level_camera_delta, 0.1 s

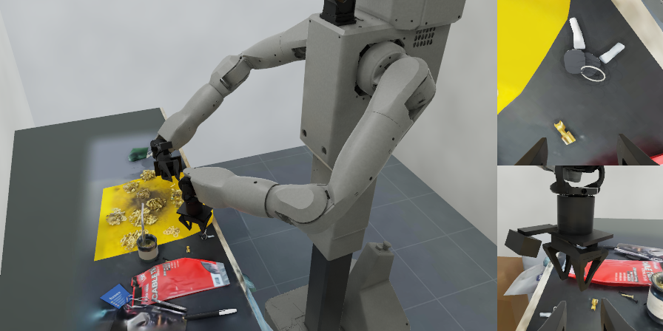R -263 968 1331, 41 0 -91, -91 0 -41, 23. L -176 1064 1174, 1 100 7, 93 2 -37, 47. Base. Camera 1138, 0 57 83, 100 0 0

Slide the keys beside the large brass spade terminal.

R500500500500500500501 L505503509498516500506
